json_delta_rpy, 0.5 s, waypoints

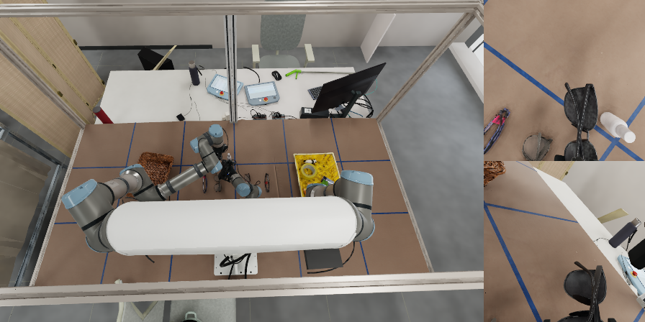R 554 66 105, 80 40 -44, 60 -52 61, 58. L 578 89 190, 2 1 -100, 58 -82 0, 0. Camera -163 -16 1585, 45 -3 -89, -4 -100 1

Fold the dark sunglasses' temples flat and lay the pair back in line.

{"right": {"position": {"x": -82.6, "y": -52.6, "z": 2.3}, "rotation": {"roll": 14.5, "pitch": 6.6, "yaw": -13.5}, "grip": 0.20}, "left": {"position": {"x": 0.3, "y": 0.8, "z": -0.8}, "rotation": {"roll": 0.2, "pitch": 0.1, "yaw": 0.0}}}
